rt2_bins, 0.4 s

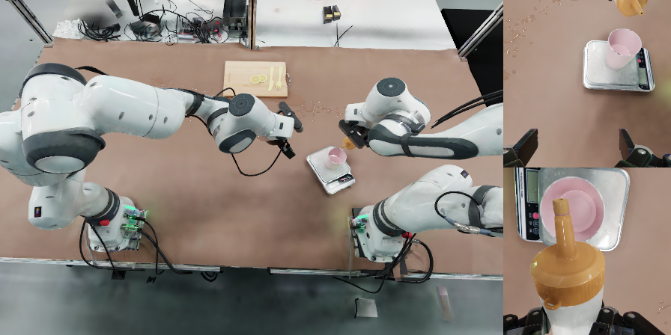R 302 -443 163, 11 -16 -98, 82 57 0, 43. L 236 -145 205, 17 -46 -87, -87 -49 9, 85. Camera -231 -16 1026, 41 0 -91, 3 -100 2

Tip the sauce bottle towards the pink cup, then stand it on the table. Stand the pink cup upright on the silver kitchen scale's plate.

0 128 128 128 128 128 128 246 128 128 128 128 128 128 1
